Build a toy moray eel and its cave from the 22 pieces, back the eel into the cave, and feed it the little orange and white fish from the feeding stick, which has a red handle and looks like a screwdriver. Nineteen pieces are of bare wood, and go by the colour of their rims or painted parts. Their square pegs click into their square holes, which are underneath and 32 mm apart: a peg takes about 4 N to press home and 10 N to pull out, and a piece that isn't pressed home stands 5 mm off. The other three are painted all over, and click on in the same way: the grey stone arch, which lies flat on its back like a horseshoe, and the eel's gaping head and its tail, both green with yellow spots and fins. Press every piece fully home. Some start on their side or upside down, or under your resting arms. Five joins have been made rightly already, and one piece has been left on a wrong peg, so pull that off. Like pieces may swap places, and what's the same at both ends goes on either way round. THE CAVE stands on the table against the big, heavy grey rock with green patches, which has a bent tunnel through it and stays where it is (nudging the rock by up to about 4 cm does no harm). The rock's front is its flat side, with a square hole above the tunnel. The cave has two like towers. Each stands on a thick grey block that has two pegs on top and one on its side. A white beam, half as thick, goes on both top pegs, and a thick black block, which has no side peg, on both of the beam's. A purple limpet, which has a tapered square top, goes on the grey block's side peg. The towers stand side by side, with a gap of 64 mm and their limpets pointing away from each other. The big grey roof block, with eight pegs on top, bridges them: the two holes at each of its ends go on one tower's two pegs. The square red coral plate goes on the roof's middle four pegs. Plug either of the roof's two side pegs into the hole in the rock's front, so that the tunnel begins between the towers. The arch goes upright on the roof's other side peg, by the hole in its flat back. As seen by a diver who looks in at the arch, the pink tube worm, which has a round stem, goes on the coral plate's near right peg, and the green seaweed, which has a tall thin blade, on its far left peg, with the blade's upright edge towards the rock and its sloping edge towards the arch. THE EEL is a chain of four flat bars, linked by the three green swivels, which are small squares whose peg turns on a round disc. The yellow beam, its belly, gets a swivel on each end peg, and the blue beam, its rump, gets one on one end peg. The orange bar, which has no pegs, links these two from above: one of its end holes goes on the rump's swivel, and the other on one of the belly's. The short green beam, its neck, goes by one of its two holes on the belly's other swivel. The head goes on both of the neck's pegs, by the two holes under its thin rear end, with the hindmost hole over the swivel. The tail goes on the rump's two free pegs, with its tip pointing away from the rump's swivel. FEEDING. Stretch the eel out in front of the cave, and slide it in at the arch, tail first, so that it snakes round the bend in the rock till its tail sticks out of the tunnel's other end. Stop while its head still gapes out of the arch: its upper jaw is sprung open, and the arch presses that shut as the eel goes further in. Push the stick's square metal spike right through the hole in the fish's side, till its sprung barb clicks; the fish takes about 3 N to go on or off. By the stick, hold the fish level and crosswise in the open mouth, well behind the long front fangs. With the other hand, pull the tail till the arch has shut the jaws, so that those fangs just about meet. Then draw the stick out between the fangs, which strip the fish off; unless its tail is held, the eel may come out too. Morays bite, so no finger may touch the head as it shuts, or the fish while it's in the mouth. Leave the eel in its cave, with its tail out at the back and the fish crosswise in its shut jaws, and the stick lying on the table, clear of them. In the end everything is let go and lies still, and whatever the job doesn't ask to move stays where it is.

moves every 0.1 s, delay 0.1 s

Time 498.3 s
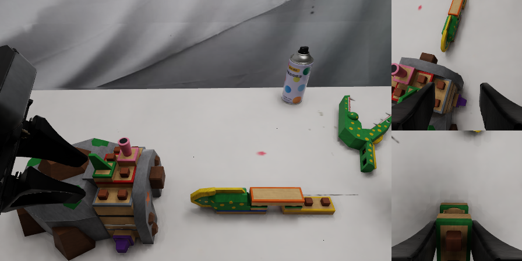C543 R604606317498600501579501561031 L467558296560576524524512404043

R500504499
R500504499
R500504500
R500504500
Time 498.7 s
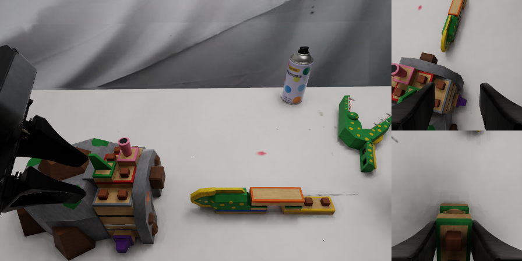C543 R604606317498600501579501561031 L467558296560576524524512404043

R500504500
R500504500500499501490
R500504499
R500503499
